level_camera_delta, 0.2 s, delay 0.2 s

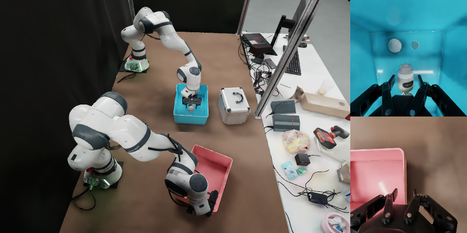R 95 1093 295, 2 100 6, -42 6 -90, 53. L 121 1150 1008, 0 100 1, -100 0 8, 70. Camera 1180, 0 78 62, 100 0 0

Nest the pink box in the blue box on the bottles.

R504499499500500500501 L500500500500500500500
